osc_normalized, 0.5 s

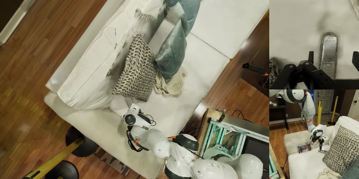R 595 -97 205, -1 -6 -100, 77 63 -5, 69. Camera 612 -204 1658, 2 -5 -100, -95 -32 0

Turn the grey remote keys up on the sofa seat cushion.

[-0.001, -0.002, 0.002, 0.000, 0.000, 0.000, -0.55]
